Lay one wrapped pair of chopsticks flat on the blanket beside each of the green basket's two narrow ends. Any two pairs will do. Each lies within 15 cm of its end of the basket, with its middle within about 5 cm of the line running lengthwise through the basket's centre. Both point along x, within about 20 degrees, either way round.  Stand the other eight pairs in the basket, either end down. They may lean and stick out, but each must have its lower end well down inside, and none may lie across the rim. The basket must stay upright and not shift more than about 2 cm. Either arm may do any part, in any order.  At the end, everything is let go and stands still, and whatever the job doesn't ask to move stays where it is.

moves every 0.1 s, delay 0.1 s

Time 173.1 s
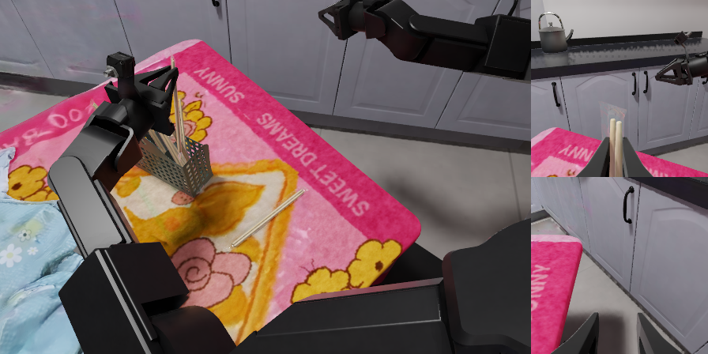C555 R530628459439536571576500565025e632616418 L461605380542496591591504458008e468604269

L501544499499500497500
L501542499499500497500
L502537500499500496500
L504529502498500497500
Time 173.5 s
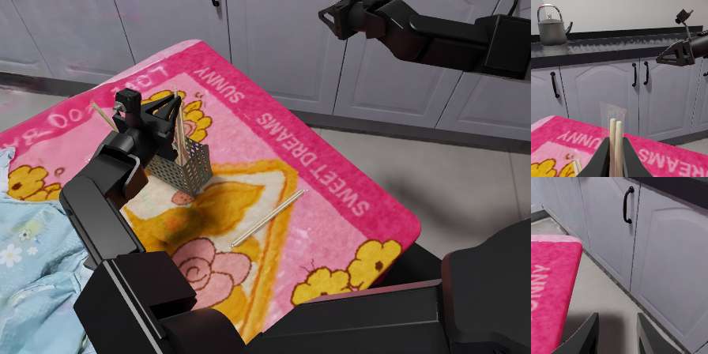C555 R530628459439536571576500565025e632616418 L460618379542496590591504458008e470609270

L504525502498500497500
L506523502
L506524502
L507522502499501497500
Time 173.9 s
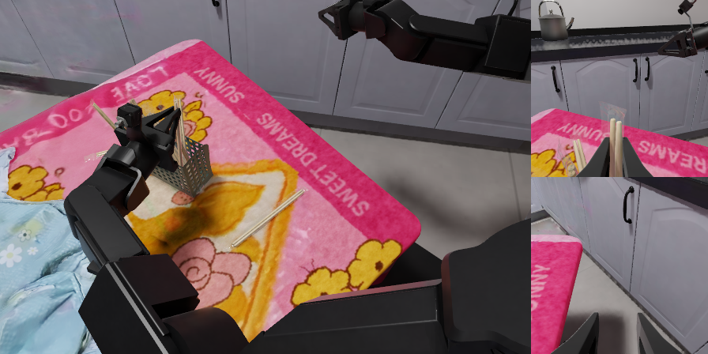C555 R530628459439536571576500565025e632616418 L459624378542495591591503458008e471610271

L507520503
L508520503
L508520503498501498500
L509520502498501498500
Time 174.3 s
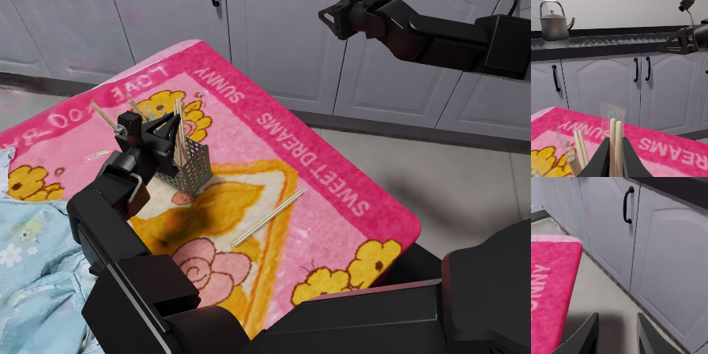C555 R530628459439536571576500565025e632616418 L458627377542494591591503459008e471611271

L509521502497501498500
L509519503497501498518
L509517503497501498518
L510515504498502498513
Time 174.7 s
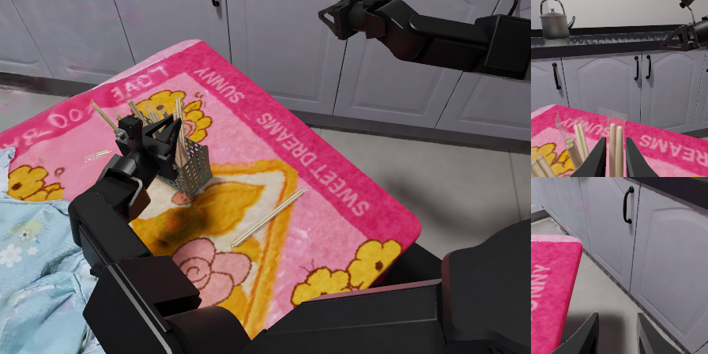C555 R530628459439536571576500565025e632616418 L458628377541494591591503459018e471611271

L511514504498502498500
L510514504498501498500
L510511504
L509509503
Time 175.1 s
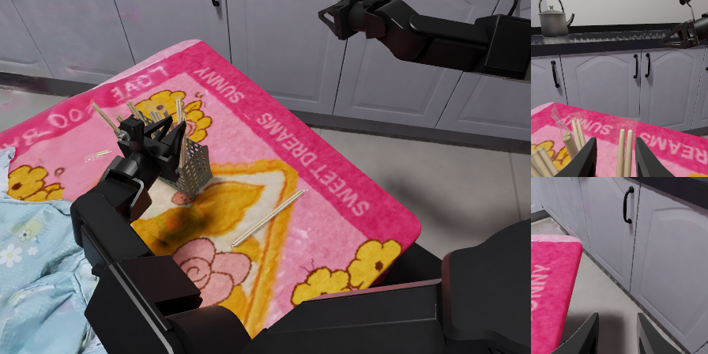C555 R530628459439536571576500565025e632616418 L459630377542495591591502458025e471611272

L505505502
L501502501
hold
hold
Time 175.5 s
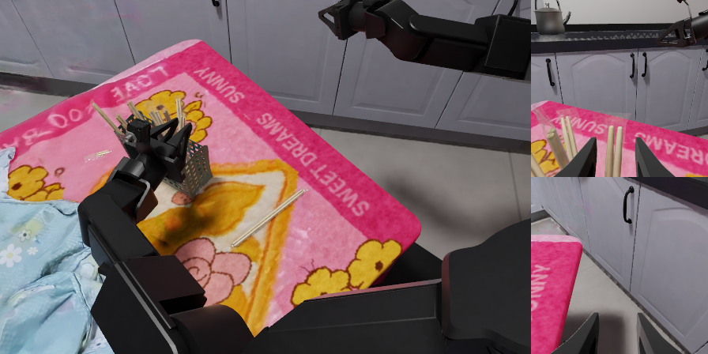C555 R530628459439536571576500565025e632616418 L460632378542495590591501458025e472612272

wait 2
L496493489499501501500
L492485479
L498487474494503506500
L503494471488504512500
L516501477488506513500
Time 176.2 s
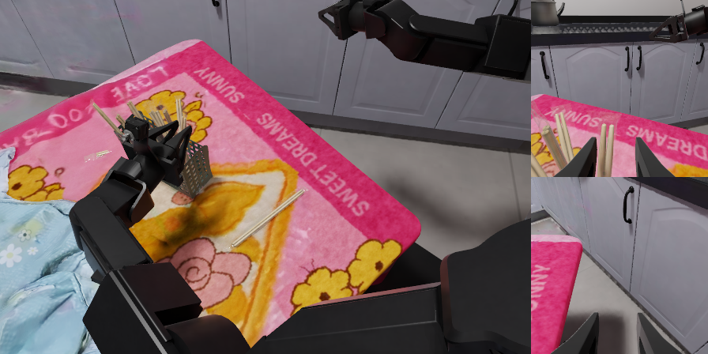C555 R530628459439536571576500565025e632616418 L461630373545503589589500455025e471611268

L529508486488509512500
L536514491488509511505
L535514491488508511505
L523507490492505508500
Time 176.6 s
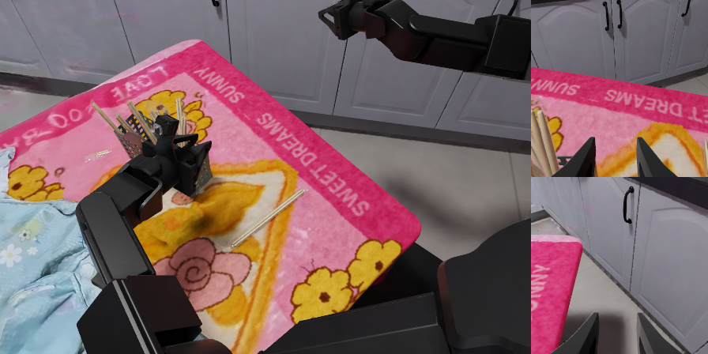C555 R530628459439536571576500565025e632616418 L472635369551527582584504446028e470609263

L522509491493505508500
L525513491490505509500
L524511491492506507500
L526510492492506507500
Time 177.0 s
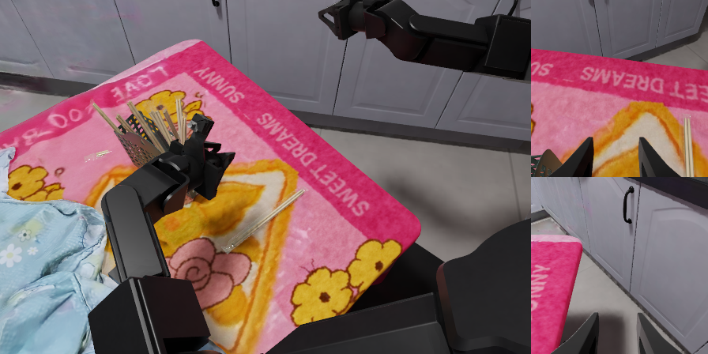C555 R530628459439536571576500565025e632616418 L482641368552543574580505440029e470608261

L526514492490505509500
L526510493493506507500
L527510494492506507505
L528515494490505508505
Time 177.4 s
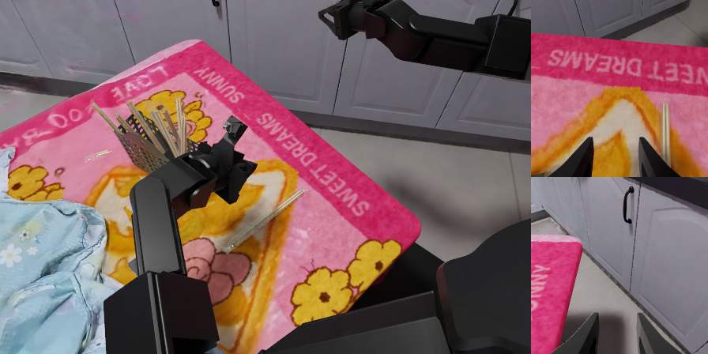C555 R530628459439536571576500565025e632616418 L490647366551558564576505435030e470608262

L528510495493506507500
L529509497493506507500
L532514499490507508500
L530510500493507505500
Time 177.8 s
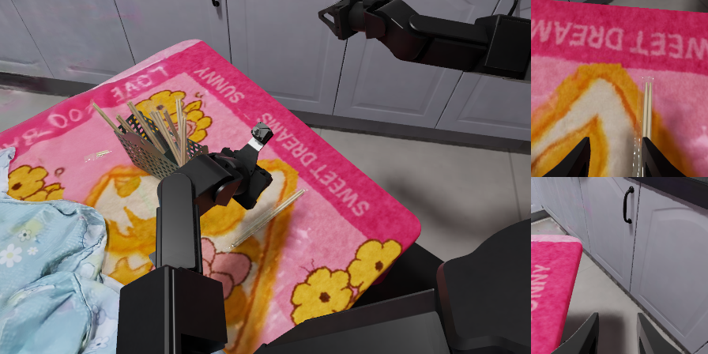C555 R530628459439536571576500565025e632616418 L498655363546572551573503431034e470609265

L524512504496506505500e506510516
L516517504495504506500e507511514
L518519504495503504500
L513512503497502502500
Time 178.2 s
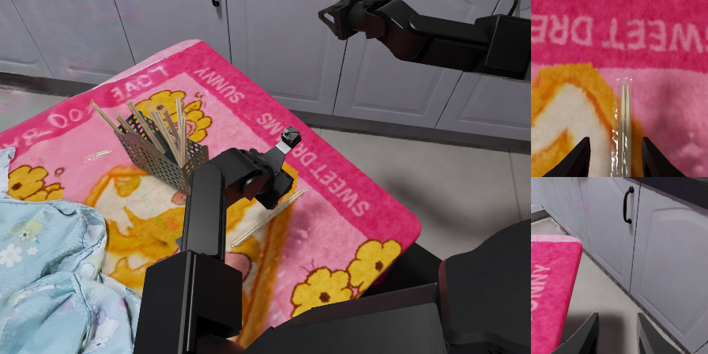C555 R530628459439536571576500565025e632616418 L508662364544580541567501426034e472612271

L504512501
L499513502
L502514502
L504511502
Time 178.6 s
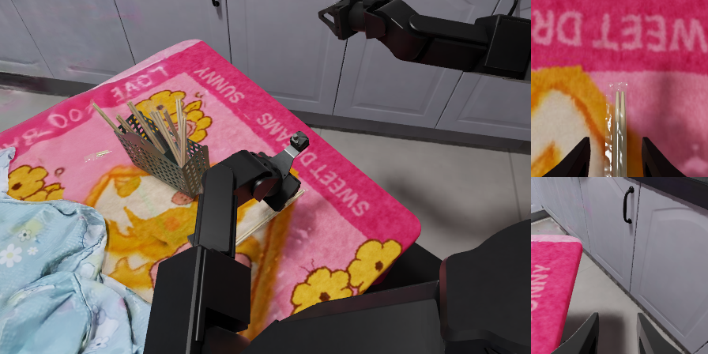C555 R530628459439536571576500565025e632616418 L510667365543581540567501426034e474615273

L502508502
L501507502
L501508502
L502508501
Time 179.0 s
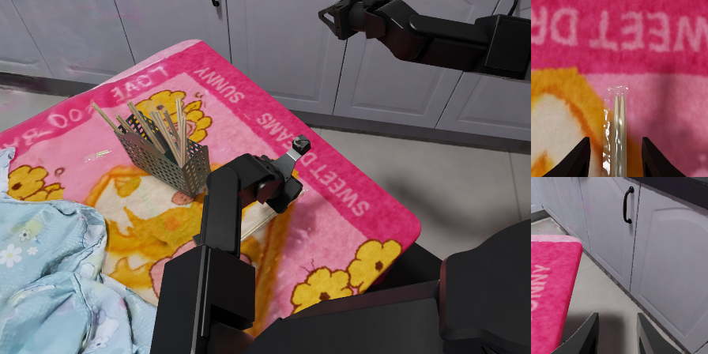C555 R530628459439536571576500565025e632616418 L511670366543581540567501426034e475617275

L502508501
L501505500
hold
hold
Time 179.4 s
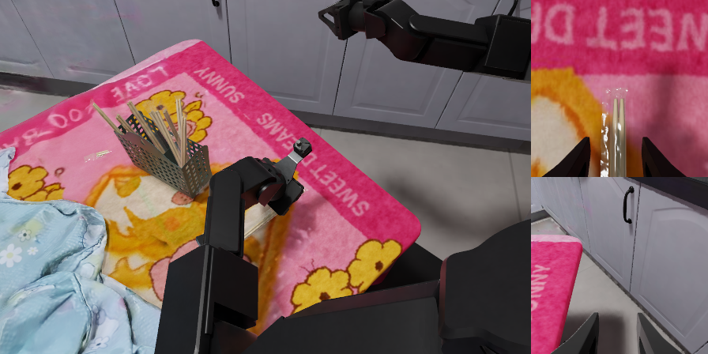C555 R530628459439536571576500565025e632616418 L512673366543581539567501426034e476618275

hold
L501505501
L504510502500499500500
L507514503
L508515502
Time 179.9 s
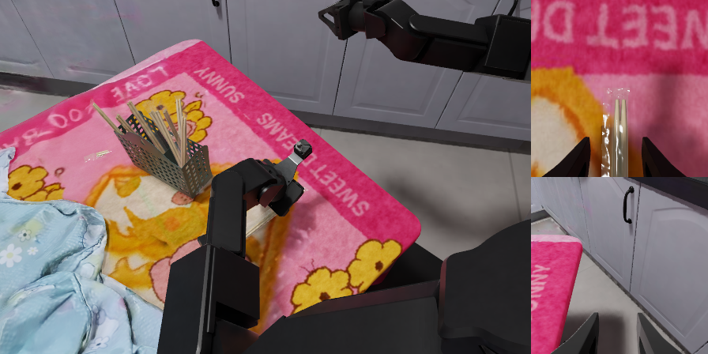C555 R530628459439536571576500565025e632616418 L512675367542581540567501426034e476619276

L504512503
L502510502
L501507502
L502506501
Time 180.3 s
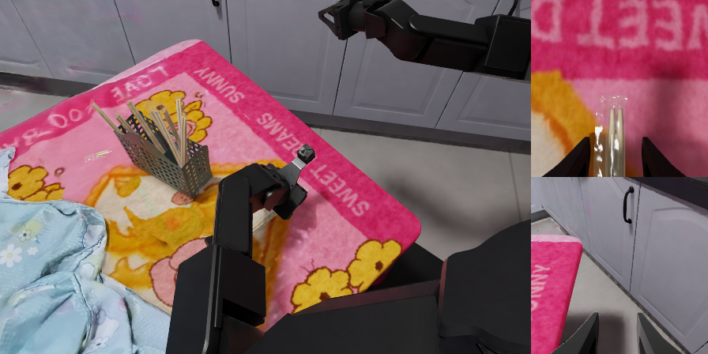C555 R530628459439536571576500565025e632616418 L514679368543581540567501426034e478621277

L502505501499500500495
L502505500499500500495
L501504500499499500492
L500504500499499500492
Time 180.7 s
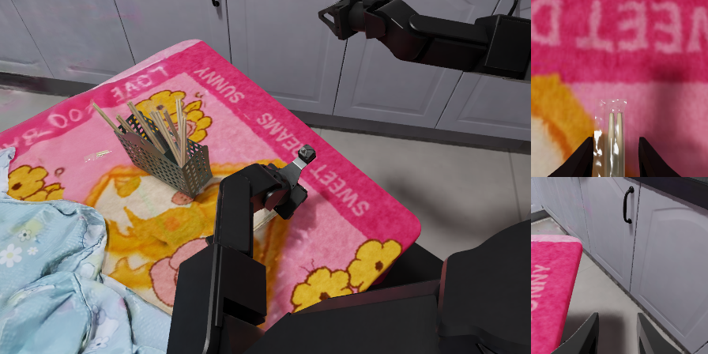C555 R530628459439536571576500565025e632616418 L514679368543581540567501426029e478621278

L500504499499499500492
L500505499499499500492
L499504499499499500492
L499504499499499500492
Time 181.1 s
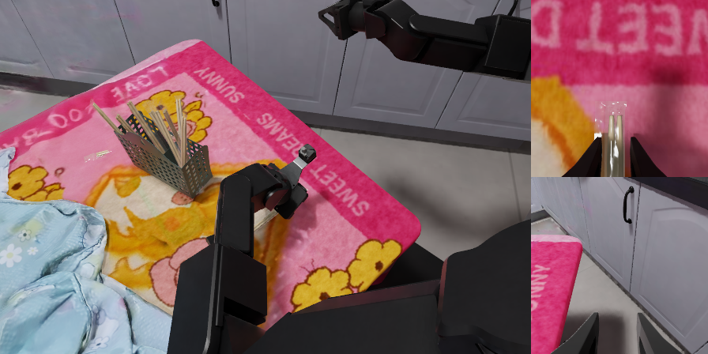C555 R530628459439536571576500565025e632616418 L515679368543581540567501426017e478621278

L498504499499499500494
L498504499499499501495
L498504498499499501495
L498504498499499501495
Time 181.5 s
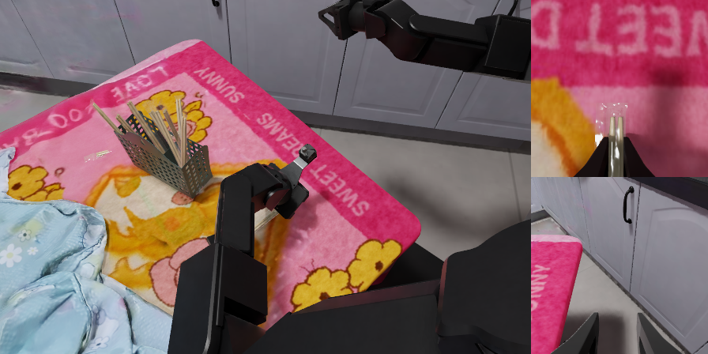C555 R530628459439536571576500565025e632616418 L515679369543581540567501426009e479621278

L498504498499499500495
L498504498499500500506
L495494496
L492483493
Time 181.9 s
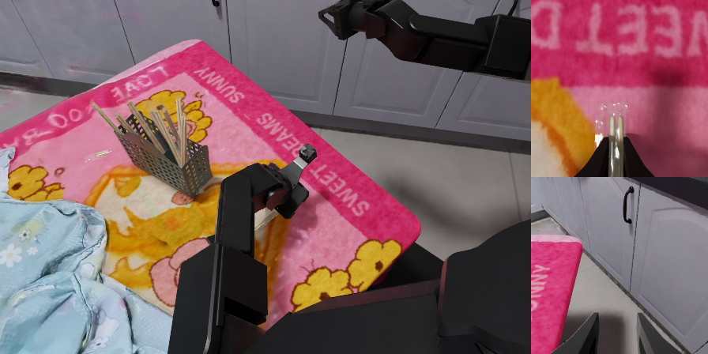C555 R530628459439536571576500565025e632616418 L515679369543581540567501426009e478621278

L487467490
L485451491
L482460496504500503500
L486474503505500503500
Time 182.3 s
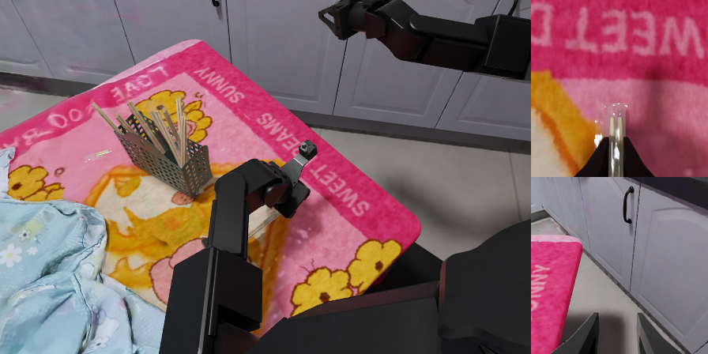C555 R530628459439536571576500565025e632616418 L514672364545582537567496426009e476619275

L496487503503501501500
L496489502
L497490502
L496490502
L496490502
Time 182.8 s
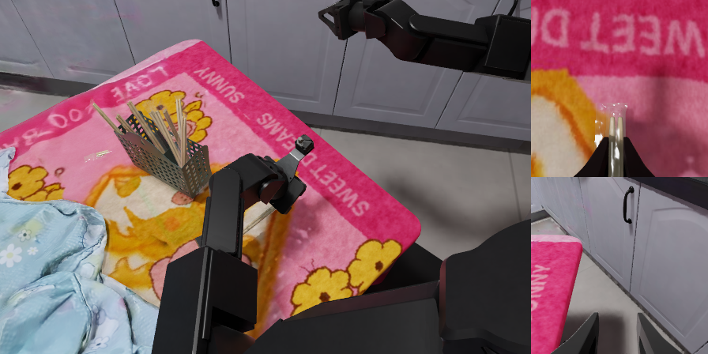C555 R530628459439536571576500565025e632616418 L513669365544582538567498426009e475617274

L495493501
L496496500
L498499499
hold
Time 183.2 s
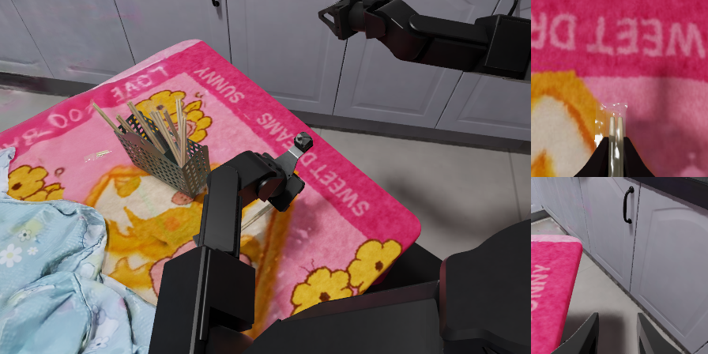C555 R530628459439536571576500565025e632616418 L512667365543581539567500426009e474616274

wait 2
L491497506501504500500
L482495512501509500500
L468504522499510502500
L469513524498509502500
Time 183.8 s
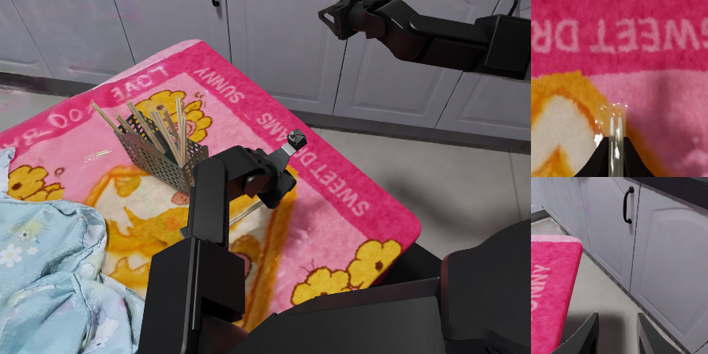C555 R530628459439536571576500565025e632616418 L506665366547580537559502419009e473612277

L483516522497507499500
L494521511497503499500
L498524504497500500500
L505522500
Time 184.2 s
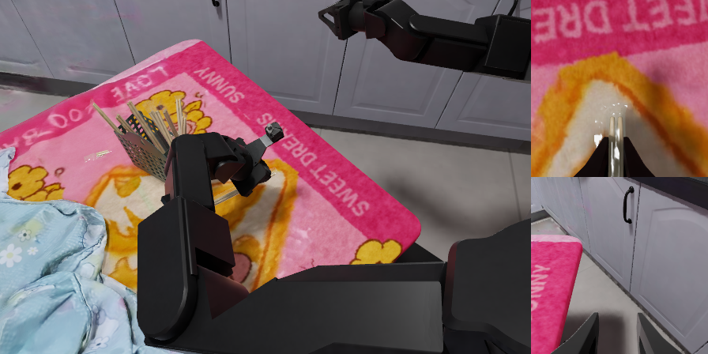C555 R530628459439536571576500565025e632616418 L498668373549581533553503415009e472608288

L509518500
L511518500
L511518499
L511518499
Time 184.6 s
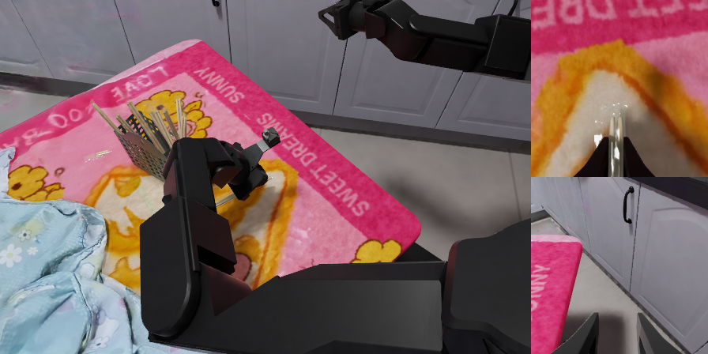C555 R530628459439536571576500565025e632616418 L496672373548581533553503415009e473609289

L511517499
L511515499
L511515499
L511516499
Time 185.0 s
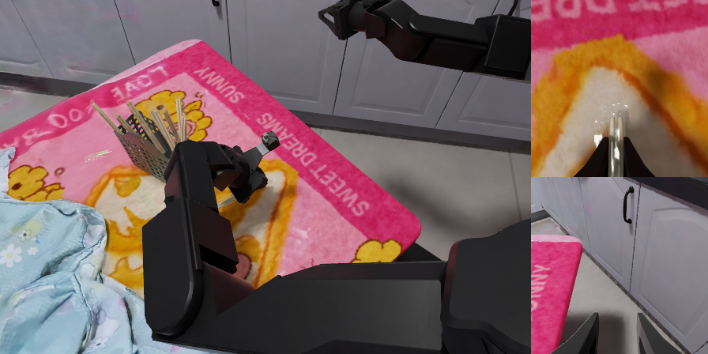C555 R530628459439536571576500565025e632616418 L496674373548581533553503415009e473610289

L512514498497501499517
L512512498497502499517
L512510499498502499512
L510510500
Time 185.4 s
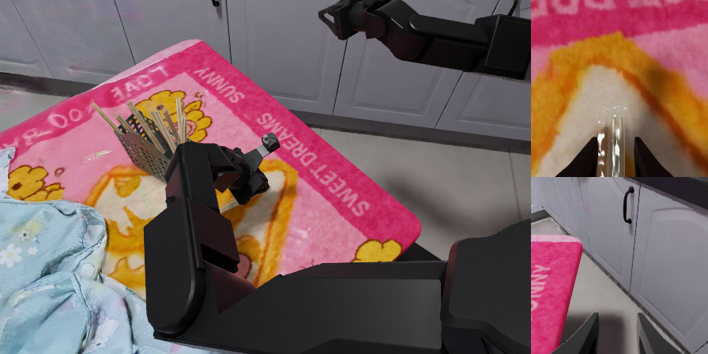C555 R530628459439536571576500565025e632616418 L497676373549581532553502415024e474611290

L510509500
L510509500
L508507499
L504505498
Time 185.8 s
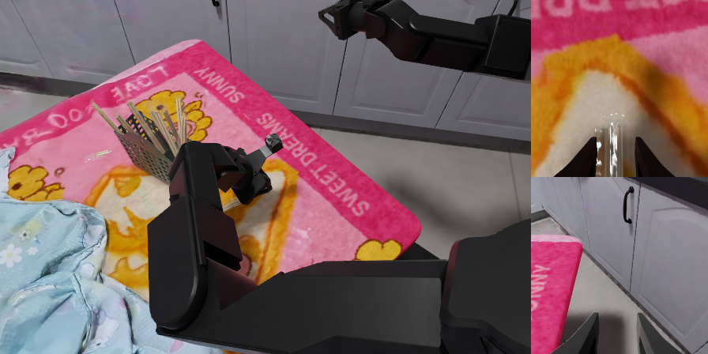C555 R530628459439536571576500565025e632616418 L499677373549581531552501415025e474611291

L501503498
hold
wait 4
L500487500
L500473500
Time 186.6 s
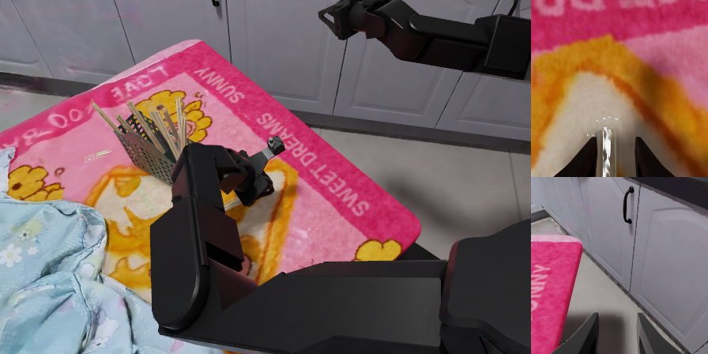C555 R530628459439536571576500565025e632616418 L499678372549582530552500415025e474611290

L491462491
L479457481504500501500
L466466476503498503500
L471478480502498502500
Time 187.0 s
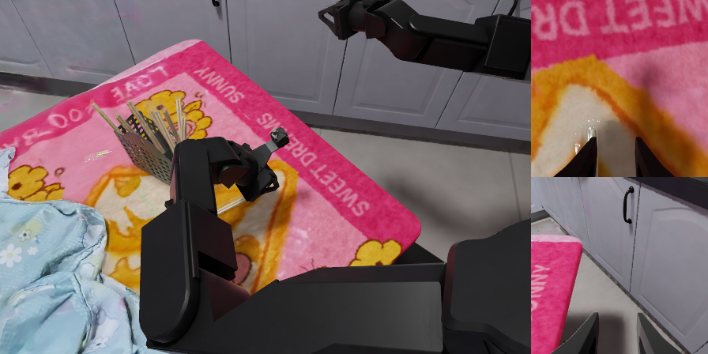C555 R530628459439536571576500565025e632616418 L499668368551581528551498414025e472609286

L485484489
L489485492
L491484495503500501500e492486491
L487486494e491484490
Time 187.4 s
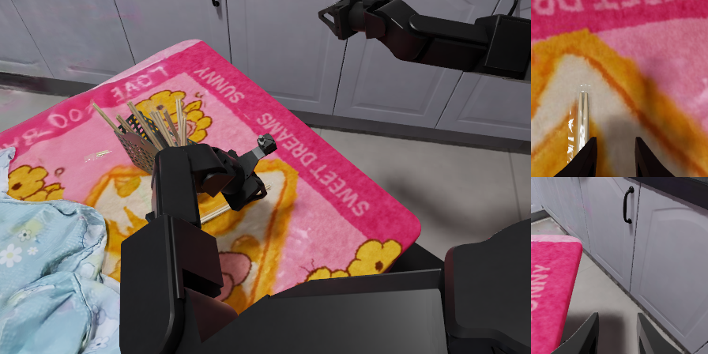C555 R530628459439536571576500565025e632616418 L495665362551581529551498414025e469606280

L485489492
L489491493
L491491493
L490491493
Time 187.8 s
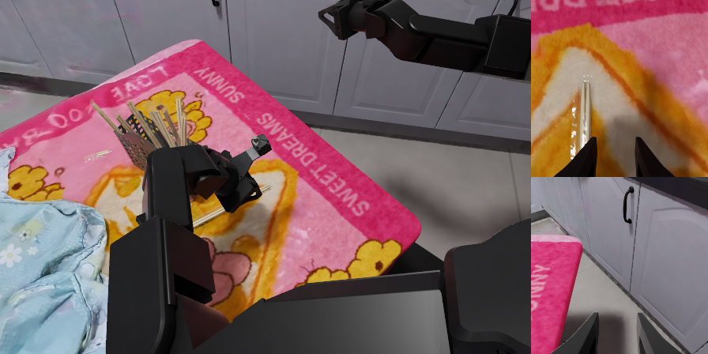C555 R530628459439536571576500565025e632616418 L493663360550581530551499414025e467603277

L491491495
L493492498
L495492500
L494492500
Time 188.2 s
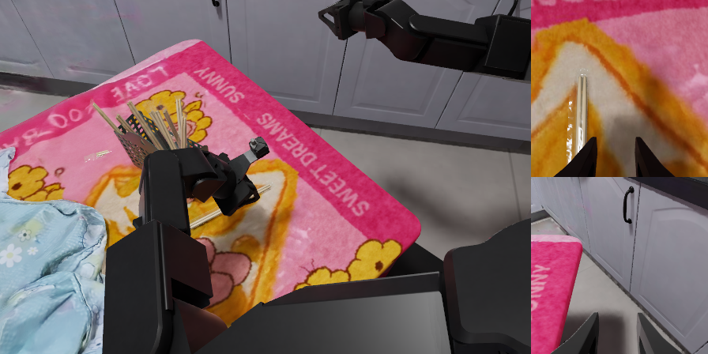C555 R530628459439536571576500565025e632616418 L492663359550581529551499414025e467602276

L494492500
L494492500
L495493500
L496496500
L499498500
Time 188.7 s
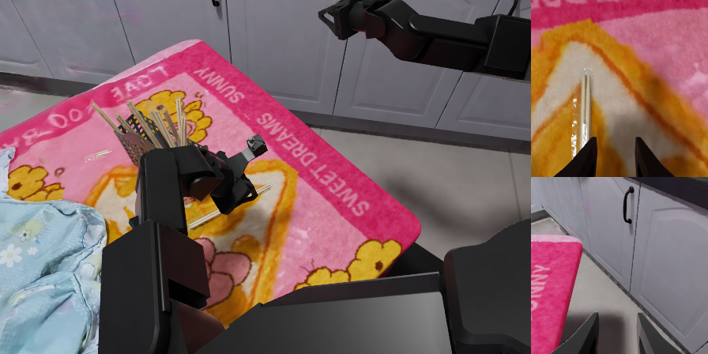C555 R530628459439536571576500565025e632616418 L491661359550581530552500414025e467601275

hold
hold
hold
hold
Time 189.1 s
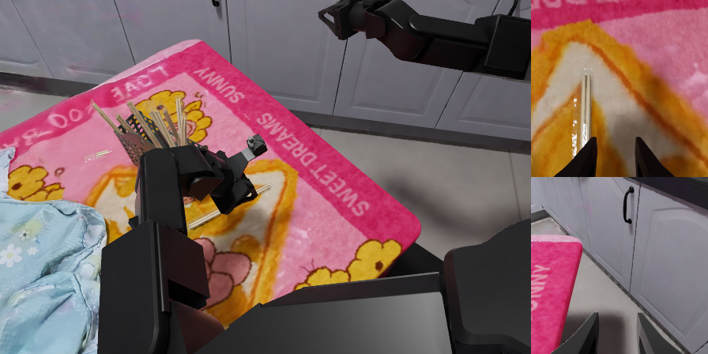C555 R530628459439536571576500565025e632616418 L491661359550581530552500414025e467601275

hold
hold
hold
hold
